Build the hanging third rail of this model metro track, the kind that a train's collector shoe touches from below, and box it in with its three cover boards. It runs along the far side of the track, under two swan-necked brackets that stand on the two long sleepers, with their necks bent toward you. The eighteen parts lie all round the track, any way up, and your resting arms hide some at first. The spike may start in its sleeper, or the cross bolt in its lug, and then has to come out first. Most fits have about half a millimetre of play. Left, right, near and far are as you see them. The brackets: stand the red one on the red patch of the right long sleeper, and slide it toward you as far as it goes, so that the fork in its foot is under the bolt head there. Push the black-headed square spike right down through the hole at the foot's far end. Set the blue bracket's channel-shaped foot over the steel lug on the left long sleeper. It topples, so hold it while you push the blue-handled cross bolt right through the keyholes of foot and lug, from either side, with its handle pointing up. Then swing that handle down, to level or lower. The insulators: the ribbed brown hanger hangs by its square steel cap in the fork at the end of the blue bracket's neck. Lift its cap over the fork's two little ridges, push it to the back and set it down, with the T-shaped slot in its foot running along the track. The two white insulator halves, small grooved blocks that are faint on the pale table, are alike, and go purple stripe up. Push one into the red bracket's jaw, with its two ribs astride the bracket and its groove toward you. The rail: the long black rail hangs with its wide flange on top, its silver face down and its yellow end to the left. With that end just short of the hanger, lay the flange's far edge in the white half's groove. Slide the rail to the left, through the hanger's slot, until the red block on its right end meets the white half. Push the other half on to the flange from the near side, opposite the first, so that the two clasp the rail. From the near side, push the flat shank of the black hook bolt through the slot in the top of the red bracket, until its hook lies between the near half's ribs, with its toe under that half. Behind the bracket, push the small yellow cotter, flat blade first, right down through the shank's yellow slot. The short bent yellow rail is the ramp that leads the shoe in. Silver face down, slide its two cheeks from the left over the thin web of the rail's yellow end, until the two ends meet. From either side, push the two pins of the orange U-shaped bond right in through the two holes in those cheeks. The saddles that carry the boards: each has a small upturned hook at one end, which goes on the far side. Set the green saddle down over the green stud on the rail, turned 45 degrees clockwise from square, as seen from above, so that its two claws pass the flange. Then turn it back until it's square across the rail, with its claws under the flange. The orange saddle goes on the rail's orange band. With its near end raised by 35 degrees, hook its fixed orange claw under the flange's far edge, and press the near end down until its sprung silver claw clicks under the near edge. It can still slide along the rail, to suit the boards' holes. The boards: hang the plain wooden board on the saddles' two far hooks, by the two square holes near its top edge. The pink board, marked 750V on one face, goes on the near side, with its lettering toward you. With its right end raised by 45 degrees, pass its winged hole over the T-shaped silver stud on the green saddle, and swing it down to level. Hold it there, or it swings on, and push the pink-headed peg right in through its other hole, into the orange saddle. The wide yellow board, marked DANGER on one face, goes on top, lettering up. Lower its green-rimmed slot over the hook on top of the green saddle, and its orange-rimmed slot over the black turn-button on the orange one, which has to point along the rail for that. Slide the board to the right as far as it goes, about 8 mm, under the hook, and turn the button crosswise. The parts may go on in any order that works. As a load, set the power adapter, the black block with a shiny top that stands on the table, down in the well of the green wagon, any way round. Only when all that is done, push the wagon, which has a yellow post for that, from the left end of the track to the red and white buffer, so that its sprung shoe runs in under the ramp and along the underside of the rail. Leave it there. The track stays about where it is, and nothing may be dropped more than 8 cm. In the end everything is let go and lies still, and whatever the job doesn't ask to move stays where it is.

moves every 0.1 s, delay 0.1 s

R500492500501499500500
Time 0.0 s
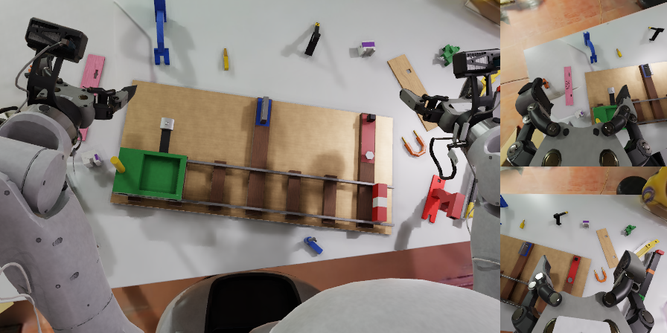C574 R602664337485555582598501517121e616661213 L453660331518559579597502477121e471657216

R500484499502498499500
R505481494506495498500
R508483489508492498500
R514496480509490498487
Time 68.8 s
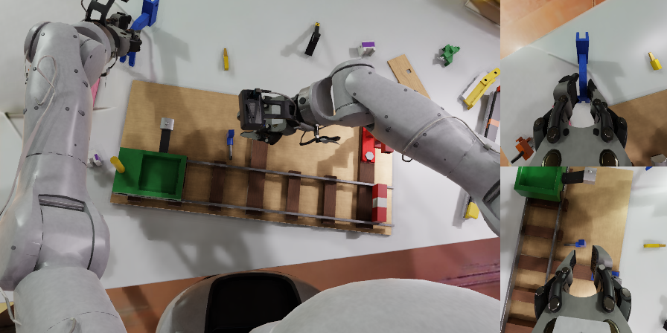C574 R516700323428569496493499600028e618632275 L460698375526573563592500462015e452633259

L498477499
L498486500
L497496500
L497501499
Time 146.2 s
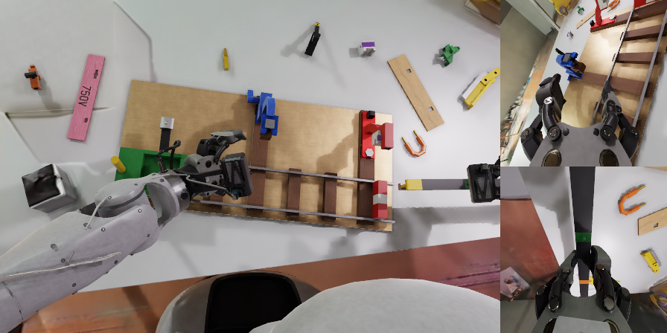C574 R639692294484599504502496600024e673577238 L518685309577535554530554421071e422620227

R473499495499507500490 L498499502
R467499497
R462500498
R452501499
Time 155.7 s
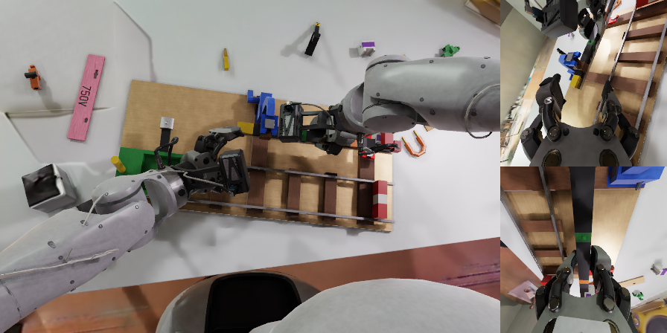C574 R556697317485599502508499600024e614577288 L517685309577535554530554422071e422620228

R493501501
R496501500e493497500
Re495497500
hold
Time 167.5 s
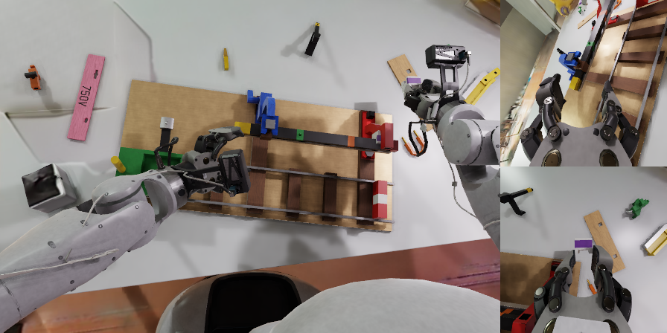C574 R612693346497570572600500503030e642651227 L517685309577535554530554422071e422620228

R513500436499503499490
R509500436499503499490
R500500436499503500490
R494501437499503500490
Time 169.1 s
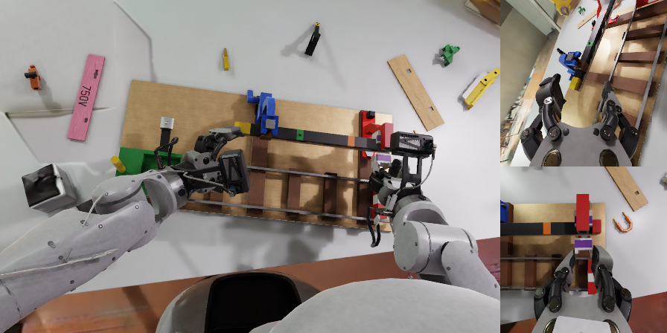C574 R590692305506571571600500491030e629654194 L517685309577535554530554422071e422620228

hold
hold
R499499503501501500507
R499499506
R498500504
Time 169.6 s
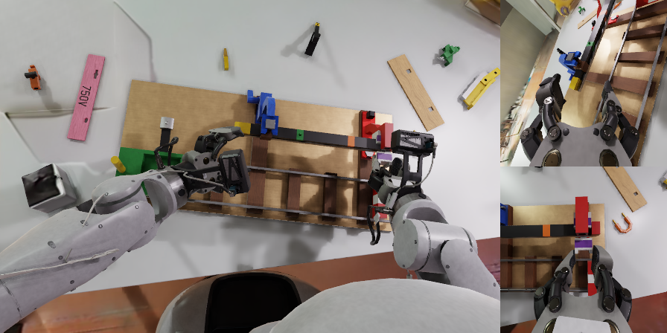C574 R590692306507570571600500490030e628654194 L517685309577535554530554422071e422620228

R498500501e495501497
Re495500496
hold
hold
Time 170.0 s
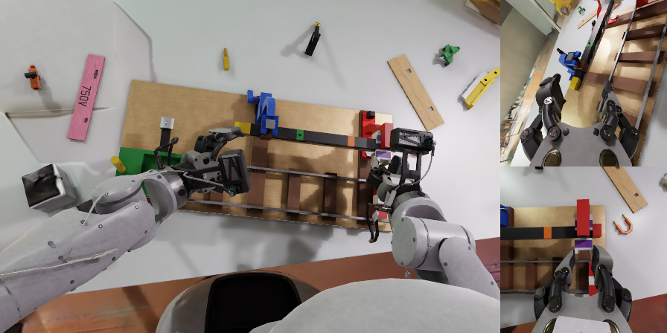C574 R590692306507570571600500490030e626655194 L517685309577535554530554422071e422620228

hold
R500500502501500500500
R500500504502500499500
R500501504
R499500504
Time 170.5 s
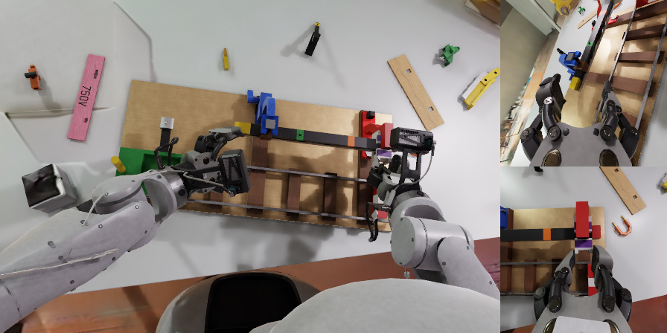C574 R590692308508569572600499490030e626655194 L517685309577535554530554422071e422620228

R499500503e493501497
Re494501496
hold
hold
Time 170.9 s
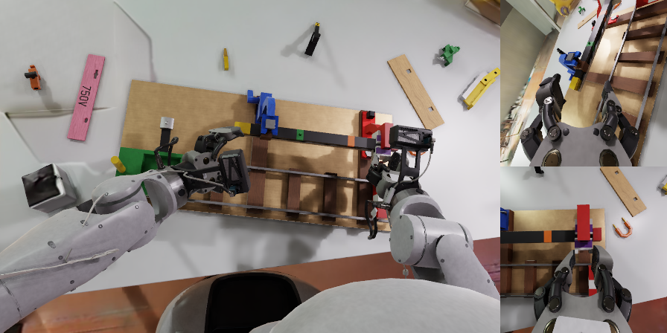C574 R590692308507569572600500490030e624655194 L517685309577535554530554422071e422620228

hold
R500500501
R501500502499500501500
R501500503498500501500
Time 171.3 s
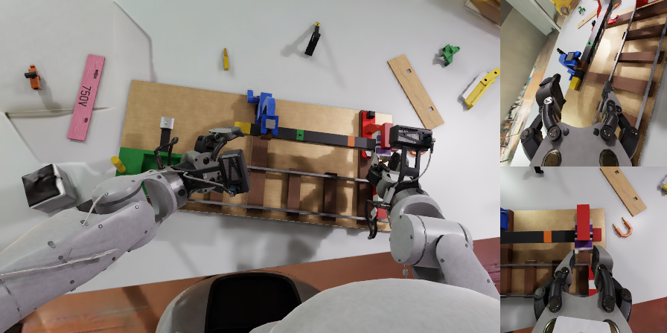C574 R590692309507569572600500490030e624656195 L517685309577535554530554422071e422620228

R501499504498500501500
R500499504
R500499503
hold
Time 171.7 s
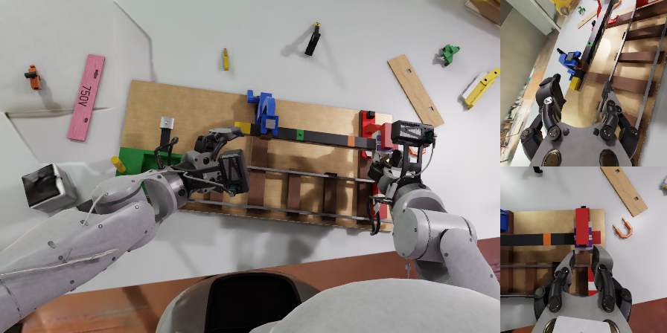C574 R590692310507570571600500490030e624656196 L517685309577535554530554422071e422620228

hold
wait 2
R499500501500500501490
hold
hold
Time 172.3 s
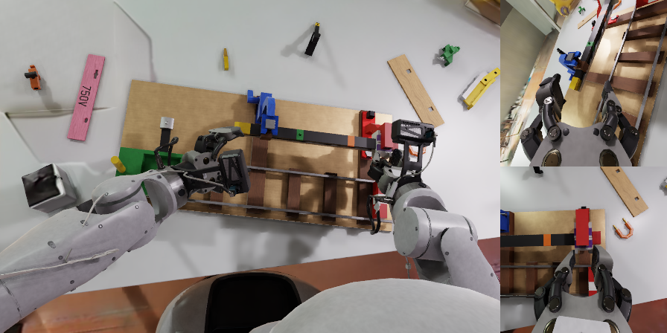C574 R590692310506571571600501490030e624656196 L517685309577535554530554422071e422620228

hold
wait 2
R499500500500499500517
R499500500500499500517
R501500500501500499512
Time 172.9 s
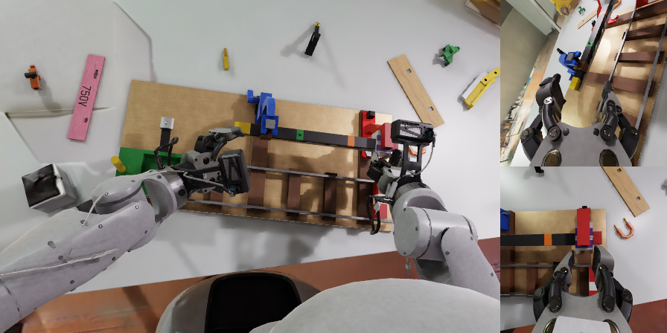C574 R590692310505571570600501491039e624656196 L517685309577535554530554422071e422620228

hold
hold
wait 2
R499498498
R499495496
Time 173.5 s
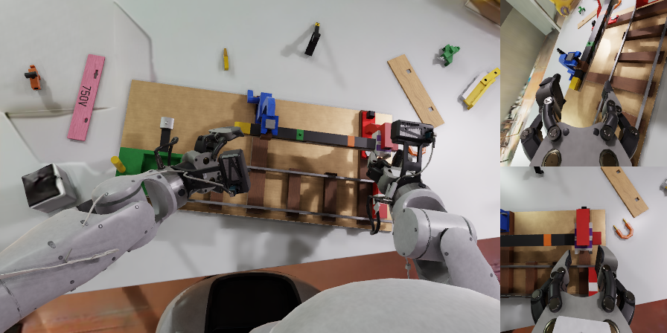C574 R590692310506570571600501491046e624656196 L517685309577535554530554422071e422620228

R499491492
R499489489
R499485485
R498482482
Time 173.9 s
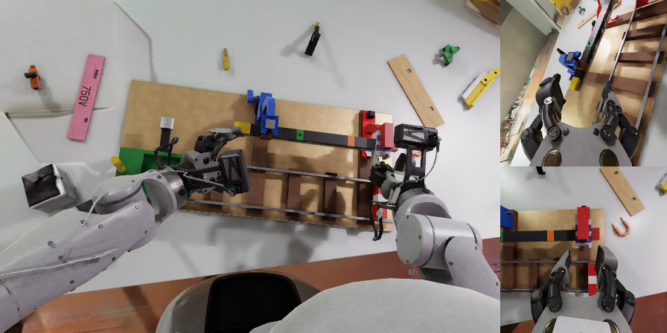C574 R590688306506570571600500491046e625655193 L517685309577535554530554422071e422620228

R498488489
R499496496e495499494
Re495500496
hold
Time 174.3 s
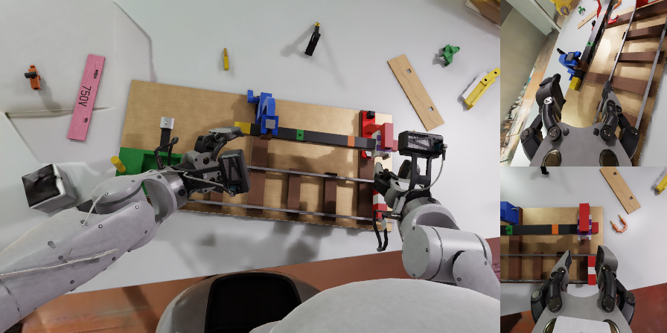C574 R589685303506570571600500491046e625654191 L517685309577535554530554422071e422620228

hold
hold
R501499509
R501499517500499499500
R499494524502494495500
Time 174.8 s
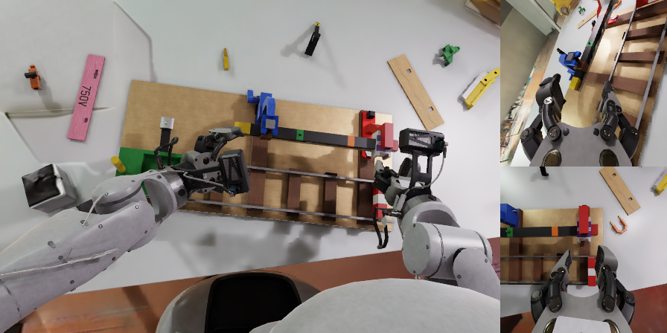C574 R590685305506570571600500491046e625655193 L517685309577535554530554422071e422620228

R498488527504490491500
R491481532505485487500
R484475535506482484500
R478478542508481483493
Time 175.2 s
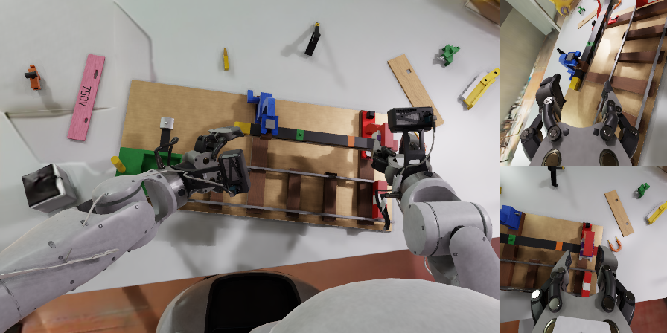C574 R587679316503566575599485508046e627657205 L517685309577535554530554422071e422620228

R474485545508480482493
R474492547508480482493
R474494548508480482500
R474500547507481481495
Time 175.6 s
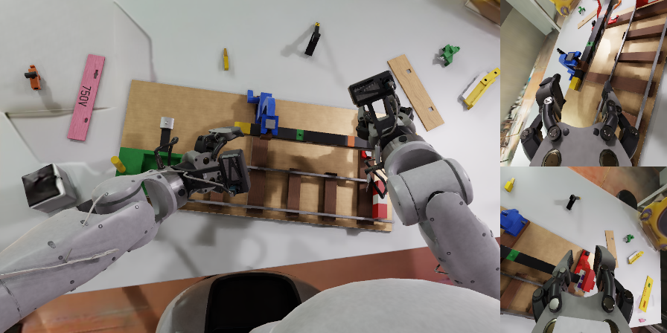C574 R575674336495557582582456536037e628657227 L517685309577535554530554422071e422620228

R474502547508481481500
R474509545507480482495
R475515544507480482500
R480526538507481482500
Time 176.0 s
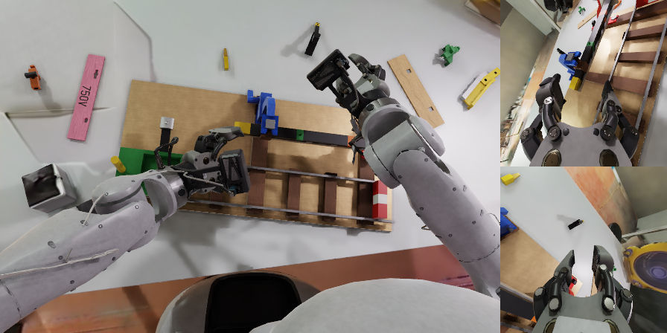C574 R564677355484551585554432550031e627654243 L517685309577535554530554422071e422620228

R484535532507481482500
R491538526505484483500
R497535524504486485500
R499524521503491491500
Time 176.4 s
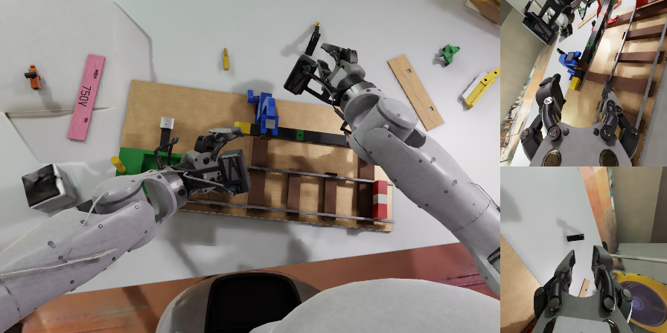C574 R559691366474548584523419554031e626650253 L517685309577535554530554422071e422620228

R502517519501496495500
R500510514
R500506510
R499503504
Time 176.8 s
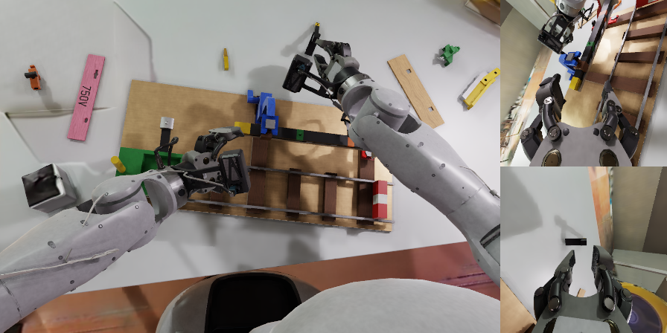C574 R560696372473548583518418554031e623648257 L517685309577535554530554422071e422620228

hold
hold
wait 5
R501505508
R501509515
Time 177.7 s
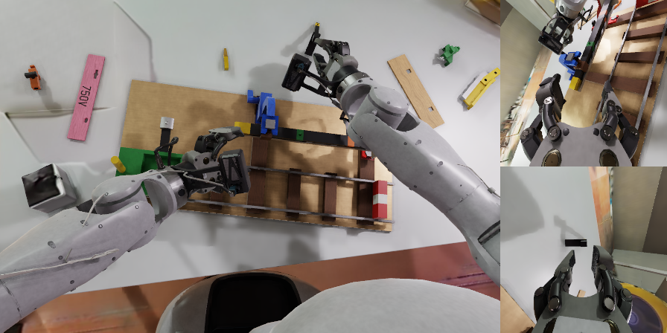C574 R559697374473548583518417554031e621647259 L517685309577535554530554422071e422620228

R502510516
R501509514
R501508511
R501506510
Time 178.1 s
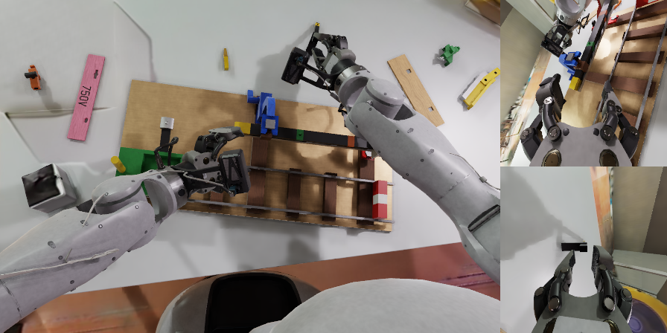C574 R560701379473548583518417554031e618646262 L517685309577535554530554422071e422620228

R500504507
R500502504
R500501502500501500469
R500500501500501500469
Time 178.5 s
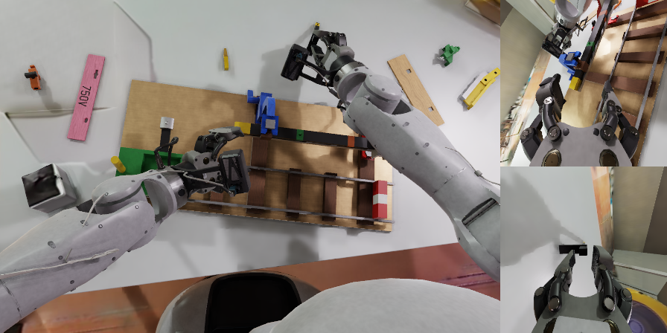C574 R560702381474548583518417554017e615645264 L517685309577535554530554422071e422620228

R500500500500500500483
R501500500500500499487
R501500500500500499487
R501500500500500500487
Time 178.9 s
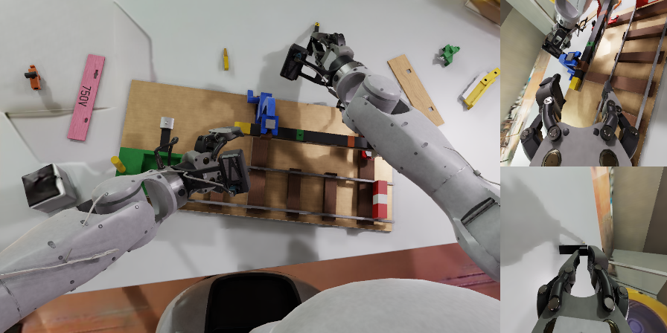C574 R560702381474549583517417554014e615645264 L517685309577535554530554422071e422620228

R501497500
R501494500
R501489500
R501485500
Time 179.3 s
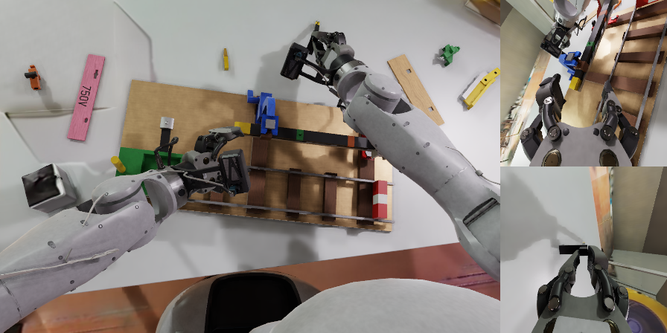C574 R560701381474549583517417554014e616645264 L517685309577535554530554422071e422620228

R501479501
R502477501
R502485501
R502494501
